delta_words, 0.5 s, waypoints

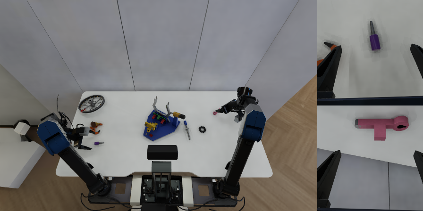R 406 886 595, -28 84 46, -85 0 -53, 96. L -398 893 374, 61 79 4, 5 2 -100, 94. Camera 951, -1 82 57, 100 1 0

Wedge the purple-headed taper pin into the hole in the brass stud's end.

R right 0 open 1 L left 5 down 6 near 1 tipnear 2 ccw 1 tipright 3 close 2
